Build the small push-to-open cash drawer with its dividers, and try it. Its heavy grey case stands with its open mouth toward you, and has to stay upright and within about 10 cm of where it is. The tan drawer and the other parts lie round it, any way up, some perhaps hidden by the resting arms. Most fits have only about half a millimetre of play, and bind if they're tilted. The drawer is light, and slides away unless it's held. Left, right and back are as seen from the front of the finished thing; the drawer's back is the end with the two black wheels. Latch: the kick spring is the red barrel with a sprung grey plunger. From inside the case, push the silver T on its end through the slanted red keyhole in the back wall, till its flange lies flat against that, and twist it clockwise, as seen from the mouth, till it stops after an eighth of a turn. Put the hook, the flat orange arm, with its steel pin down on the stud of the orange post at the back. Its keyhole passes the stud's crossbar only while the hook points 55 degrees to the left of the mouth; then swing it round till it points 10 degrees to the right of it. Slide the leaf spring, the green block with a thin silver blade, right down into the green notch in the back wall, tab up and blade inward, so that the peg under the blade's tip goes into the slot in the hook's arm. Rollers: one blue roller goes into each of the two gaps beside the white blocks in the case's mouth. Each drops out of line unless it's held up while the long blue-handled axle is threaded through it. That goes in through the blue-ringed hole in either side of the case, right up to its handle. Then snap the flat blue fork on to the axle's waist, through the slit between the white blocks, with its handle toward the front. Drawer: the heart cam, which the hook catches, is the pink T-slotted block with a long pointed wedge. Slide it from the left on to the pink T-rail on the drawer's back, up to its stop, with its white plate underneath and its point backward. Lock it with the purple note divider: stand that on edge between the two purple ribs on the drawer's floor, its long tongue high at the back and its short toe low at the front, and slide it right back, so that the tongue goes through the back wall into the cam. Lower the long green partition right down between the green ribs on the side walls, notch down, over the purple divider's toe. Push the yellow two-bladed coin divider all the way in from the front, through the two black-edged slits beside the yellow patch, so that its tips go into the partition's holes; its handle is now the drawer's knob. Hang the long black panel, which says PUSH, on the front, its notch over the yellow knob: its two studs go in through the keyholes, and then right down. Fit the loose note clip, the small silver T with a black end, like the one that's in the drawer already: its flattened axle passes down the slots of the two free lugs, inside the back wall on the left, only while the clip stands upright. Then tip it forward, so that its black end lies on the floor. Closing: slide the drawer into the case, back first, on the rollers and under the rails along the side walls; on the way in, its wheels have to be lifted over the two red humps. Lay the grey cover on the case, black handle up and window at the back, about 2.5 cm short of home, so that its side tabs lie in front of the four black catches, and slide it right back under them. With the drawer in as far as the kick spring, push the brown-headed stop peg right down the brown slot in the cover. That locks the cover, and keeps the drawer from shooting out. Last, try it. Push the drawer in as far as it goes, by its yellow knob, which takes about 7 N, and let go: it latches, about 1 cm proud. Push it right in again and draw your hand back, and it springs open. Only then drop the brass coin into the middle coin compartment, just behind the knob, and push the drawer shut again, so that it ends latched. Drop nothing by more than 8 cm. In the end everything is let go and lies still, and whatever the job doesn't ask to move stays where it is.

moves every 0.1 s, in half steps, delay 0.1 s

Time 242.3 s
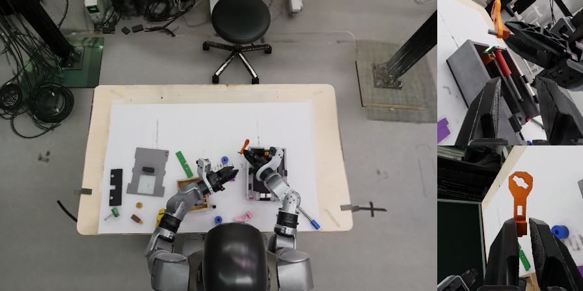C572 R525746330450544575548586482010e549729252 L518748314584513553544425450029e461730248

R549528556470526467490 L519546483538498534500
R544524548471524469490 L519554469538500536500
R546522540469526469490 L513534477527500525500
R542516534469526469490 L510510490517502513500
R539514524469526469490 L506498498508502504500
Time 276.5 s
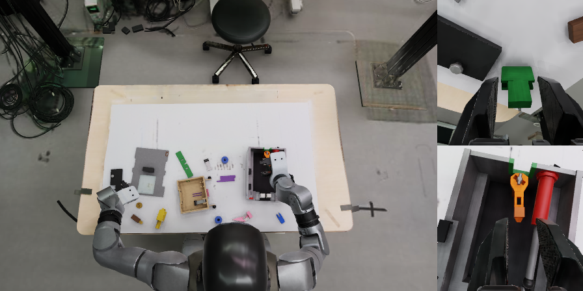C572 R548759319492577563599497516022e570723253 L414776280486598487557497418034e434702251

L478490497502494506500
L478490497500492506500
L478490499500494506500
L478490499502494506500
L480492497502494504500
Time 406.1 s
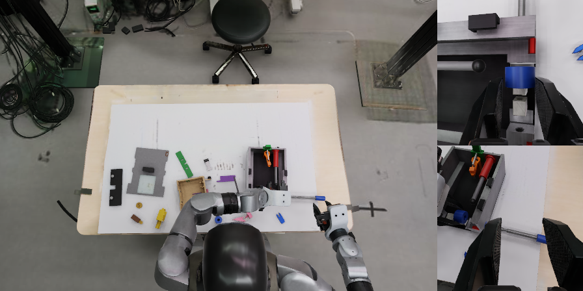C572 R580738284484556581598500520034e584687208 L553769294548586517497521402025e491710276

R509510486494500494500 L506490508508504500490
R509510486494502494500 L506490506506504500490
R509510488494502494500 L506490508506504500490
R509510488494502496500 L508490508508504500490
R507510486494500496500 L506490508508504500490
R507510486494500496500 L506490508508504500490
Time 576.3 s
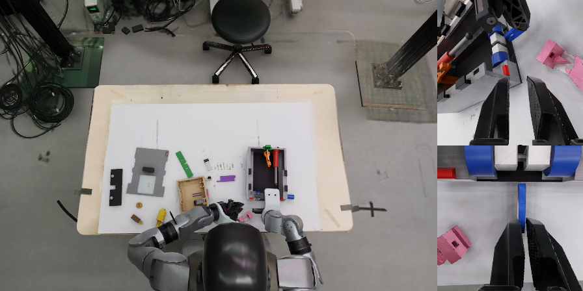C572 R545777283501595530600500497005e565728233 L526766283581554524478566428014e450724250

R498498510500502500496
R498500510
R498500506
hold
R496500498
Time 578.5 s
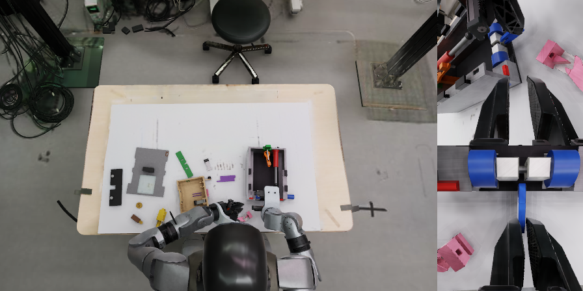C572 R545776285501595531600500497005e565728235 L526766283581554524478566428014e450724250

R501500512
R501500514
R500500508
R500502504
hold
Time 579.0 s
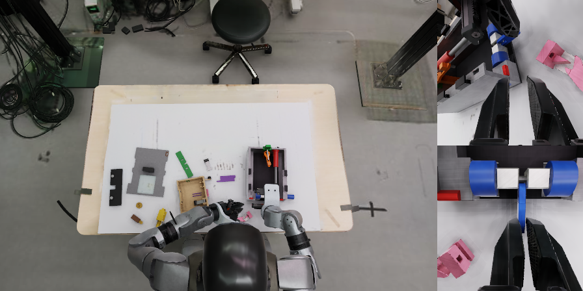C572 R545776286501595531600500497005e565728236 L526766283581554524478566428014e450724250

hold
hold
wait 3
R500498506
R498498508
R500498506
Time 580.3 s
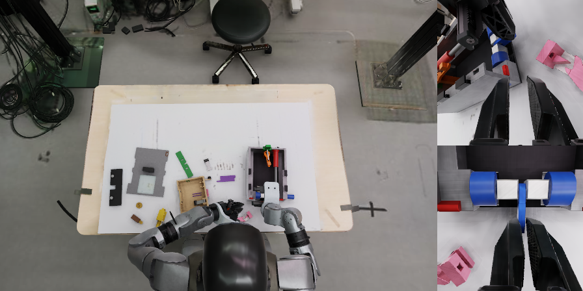C572 R545776288502595531600499497005e564728238 L526766283581554524478566428014e450724250

R498500504
R498498506
R500498506
R498500506
R498500508
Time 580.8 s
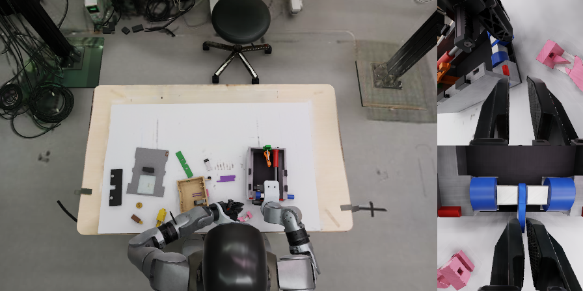C572 R545776289502595531600499497005e564728239 L526766283581554524478566428014e450724250

R498500510
R500500506
R500498504
R500498504
R500498504
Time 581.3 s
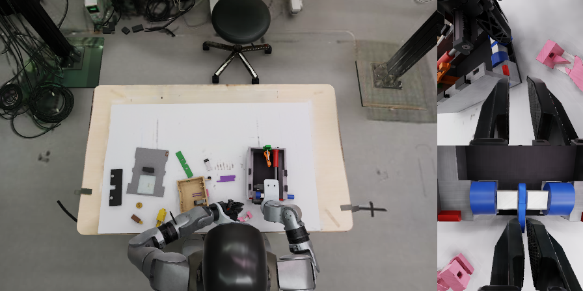C572 R545776290502595530600499497005e564728240 L526766283581554524478566428014e450724250

R500498504
R500498504
R500498504
R500498504
R500498504
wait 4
R500500502502500500514
R500502500500500500513
R500502500500500500509
hold
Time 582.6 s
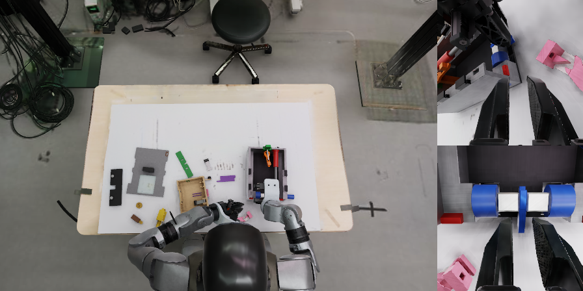C572 R545776291501595530600500496016e564728240 L526766283581554524478566428014e450723250

hold
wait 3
R500488492 L477490519490494500507
R499474488 L456482536478488499507
R497470488 L456478538478488499505
R511462481502502504500 L458476534476486495500
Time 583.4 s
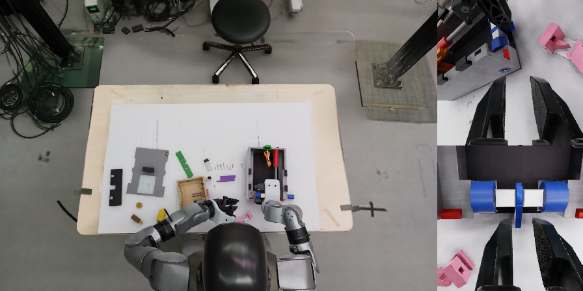C572 R545774290502595530600499496016e565728239 L521766286579557523480560423020e448722251

R529452473504504504500 L445478533472484497500
R549454468508508508500 L441480527470482497500
R563462471512510507500e551468441 L447484521472482497500
R565470475512510507500e547462442 L453488516478484497500
R565468485518510507500 L452492510478484497500
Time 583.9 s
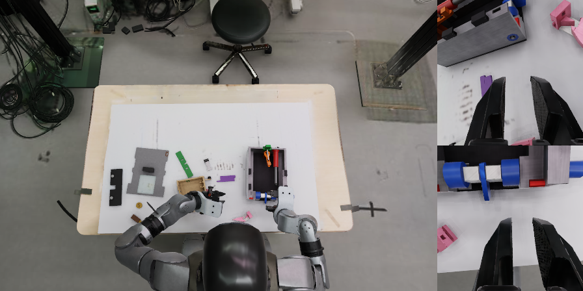C572 R555767283502594533600501491016e570725231 L509763291576561520489543410021e443717251

R570466489522512507500 L450494506476484497500
R576468490522512501500 L452494506476484497500
R578462496526508499500 L452496504478484499500
R580458496528506497500 L450500500478484499500
R580458498528506495500 L450502498478484499500
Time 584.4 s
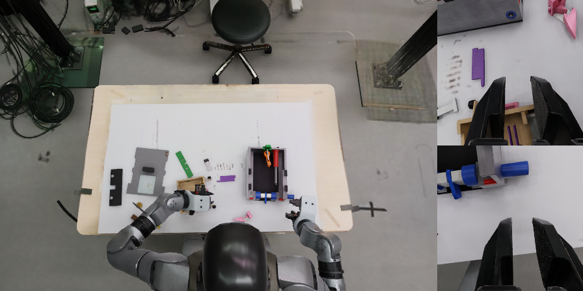C572 R568761279498589546599509486016e575716218 L499763290575564517499526403021e439713249

R578450504532500492500 L444504493476482499500
R578444506536496490500 L441506485474482499500
R568450505531496488500 L451504486480486499500
R554452507529492489500 L453508480480486499500
R542454506525488489500 L451514472480484499500
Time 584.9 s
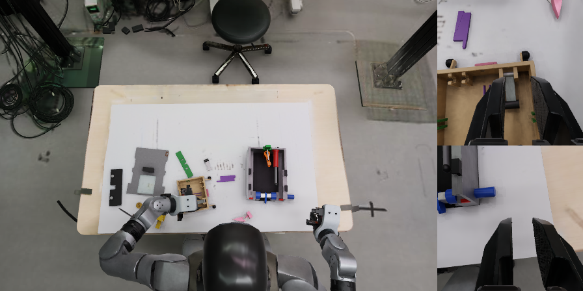C572 R581752278499577564599511489016e576706207 L489766286573567512510507401021e436710245

R538458502521488489500 L449516470480484501500
R530470501514494491500 L467506488490490498500
R520470505516488489500 L482500501496494500500
R512468505516482489500 L490496506
R510470504515484487500 L492498504
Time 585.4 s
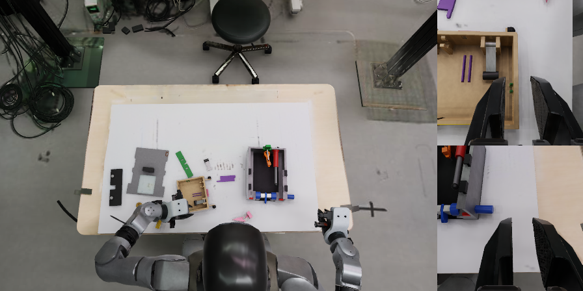C572 R584745280494567574600508501016e576703204 L482769280573568510517496401021e434708242

R506476504512486489500 L492498504e500502494
R502482504508488492500 L490498506
R500488502506490492500 L490498508
R502492500504492492500 L492496506
R500494500504494494500 L492498506
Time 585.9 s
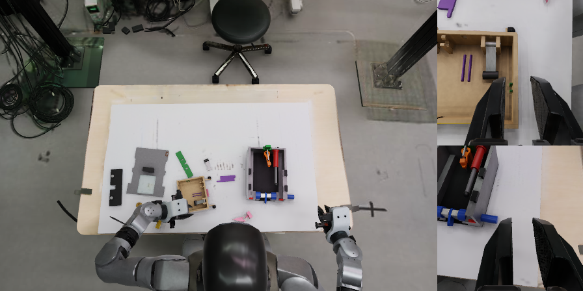C572 R582741282488560579599503513016e576702204 L482769280573568510517496402021e435708241

R498494500504494494500 L492498506
R498492500504494494500 L490500506
R500492500502494494500 L490500506
R504496498 L490500506
R508498496 L492498506
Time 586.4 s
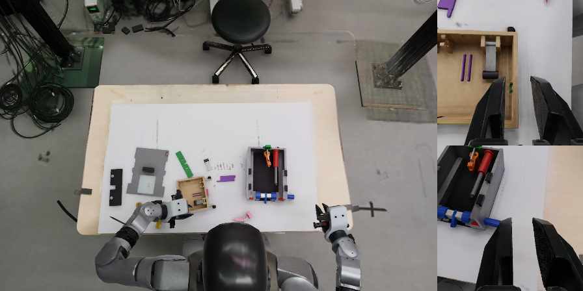C572 R580740283485558580598501518016e576702204 L482769280573568510518496402021e435708241

R508498496 L492498506
R510498496 L494498504
R510498496 L494498504
R510498496 L494498504
R510498496 L494498504
R510498496 L494498504
R510498496 L494498504
R510498496 L496498502
R510498496
R510498498
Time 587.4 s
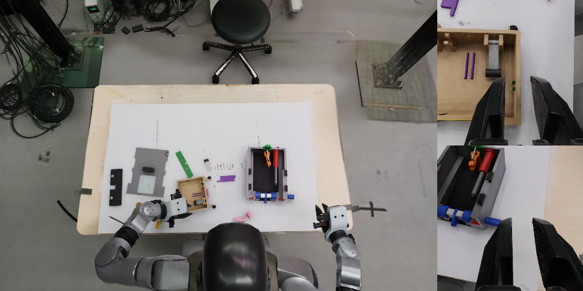C572 R580740283484558580598500519016e576702204 L482768281572569511518496402021e434708241

R506498500
R504500500
R504500498
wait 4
L514512501
L524520505502502498500
L520522503
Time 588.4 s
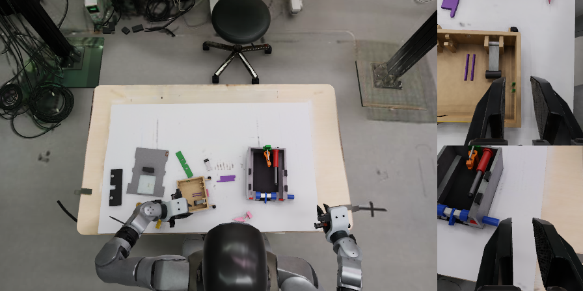C572 R581739283485558580598499519016e576701203 L483769281573568511518496402021e435709241

L516520501
L516518501
L520518503
L512516501
L510512502
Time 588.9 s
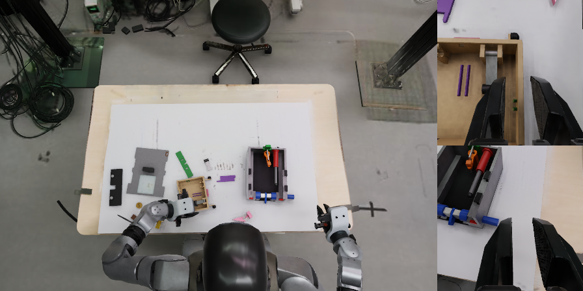C572 R581739283485559580598499519016e576701203 L487772282573567511518497402021e437713243

L510512500
L512510501
L510512502
L510512502
L508510500
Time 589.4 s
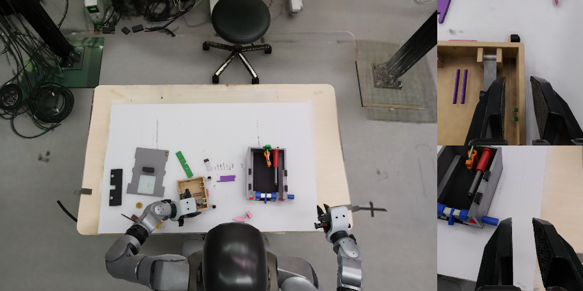C572 R581739283485559580598499519016e576701203 L489774282573568511518497402021e439715243

L506506500
L504502500
L504502500
L504502500
hold
L504502500
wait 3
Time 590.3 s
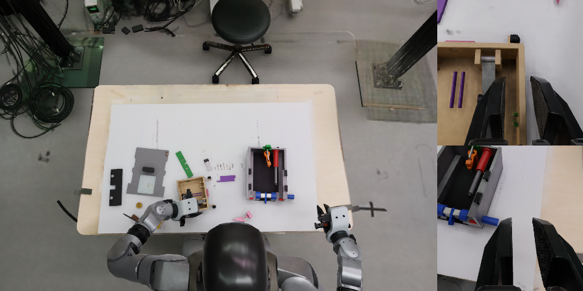C572 R581739283485559580598499519016e576701203 L490775282573568510517497402021e439715244

hold
hold
L500500500500500500479
L500500500500500500479
L500500500500500500490
L500500500500500500495
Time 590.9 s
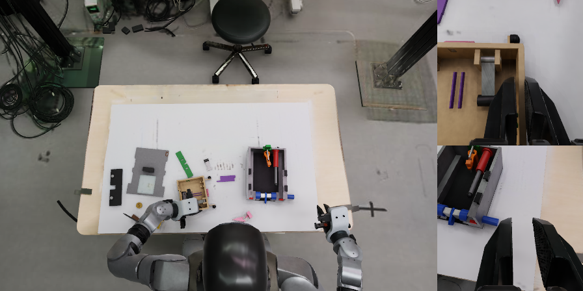C572 R581739283485559580598499519016e576701203 L490775282573568511517497402005e439715244

L500500500500500500495
L500500500500500500495
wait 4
L500486500
L500470500
L508456494500508500495
L519448487502516496495
L529456481502526496495
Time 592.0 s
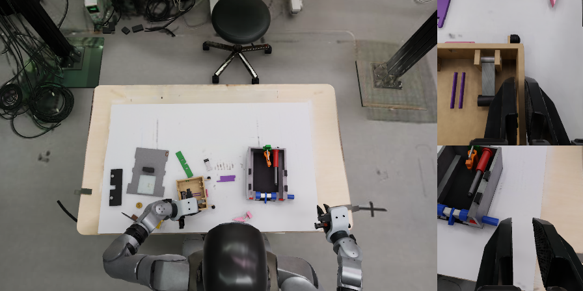C572 R581739283485559580598499519016e576701203 L490771281572569508514497401005e438713244

L533468476502532496495
L533486474502536496495
L527498471500534498495
L523500479500526496495
L513504485500520498495
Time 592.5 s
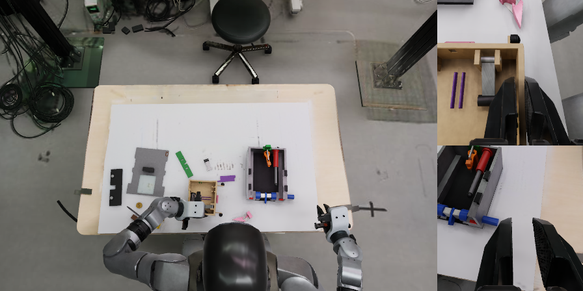C572 R581739283485559580598499519016e576701203 L496767276573568492492497400005e438712247

L512506489502516498495
L510508490502514498495
L510506492502512498495
L510506494502512498495
L510504494502510498495
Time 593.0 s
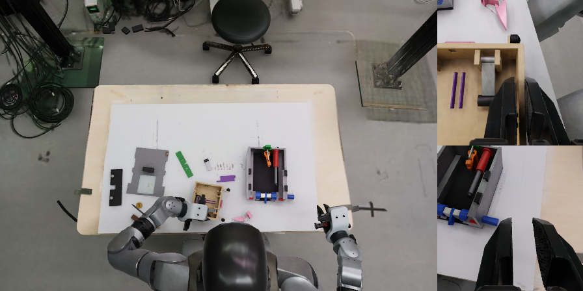C572 R581739283485559580598499519016e576701203 L498769274572567484481496402005e440714248

L510504494502510498495
L508502496502508498495
L506498500502506498495
L502496500
L504496502
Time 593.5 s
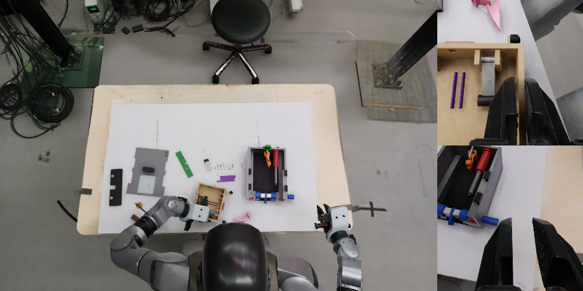C572 R581739283485559580598499519016e576701203 L499771272571568480476496403005e441715249

L504496502
L504496502
L504494502
L504494502
L504494502
L504494502
L504494502
L504496500
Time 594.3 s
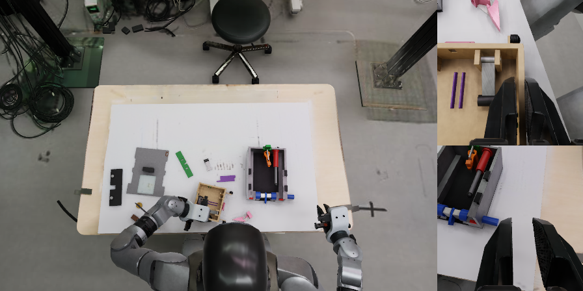C572 R581739283485559580598499519016e576701203 L499771272571567480476497403005e441715250

L504496500
L502496500
hold
hold
hold
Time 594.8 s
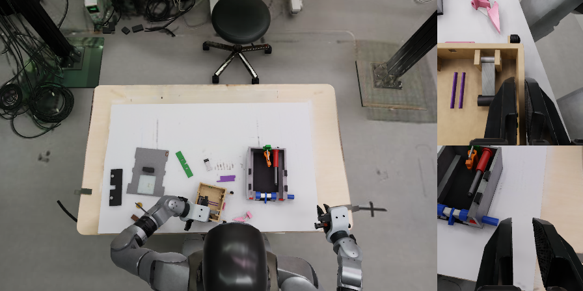C572 R581739283485559580598499519016e576701203 L499770272571567480475497403005e441716250

L502506500
L500512500
L500518500
L498518500
L500514500502500500495
L498514502
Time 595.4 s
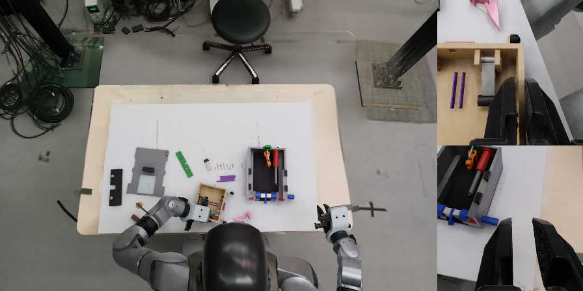C572 R581739283485559580598499519016e576701203 L499773272572567480475497403005e442717250

L500514500
L500514500
L500510500
L500506500
hold
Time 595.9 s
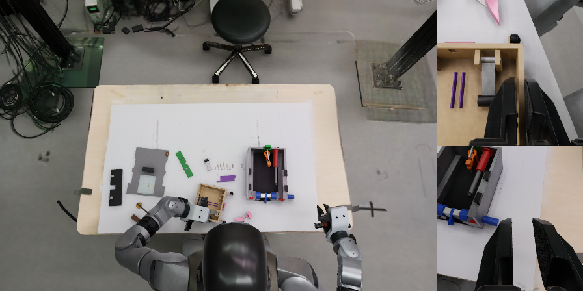C572 R581739283485559580598499519016e576701203 L499775272572567480475498403005e443718250

hold
L500500500500500500514
L500498500500500500511
L500498500500500500508
hold
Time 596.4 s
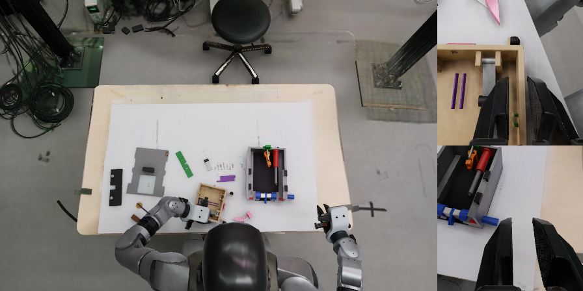C572 R581739283485559580598499519016e576701203 L499775272572567480475498403015e443718250

hold
hold
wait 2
R475504519498492504525 L492492502
R452508536496486506525 L484486503
R434512543494480508513 L480480505
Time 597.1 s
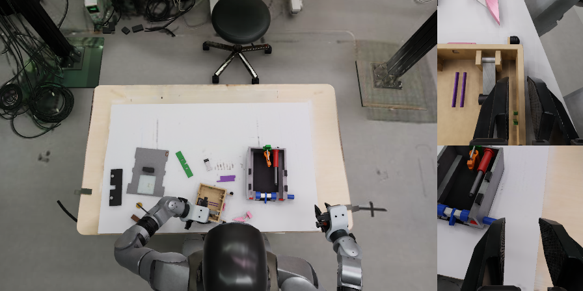C572 R579739286482559579597499523040e577702206 L497774273571567481475498403015e442717250

R424514538492478510500 L478478505
R419514532490476510500 L476474505
R419514528488474509500 L478474505
R417512522488472507500 L473468513500490498500
R413510516488468505500 L465462524500482498500
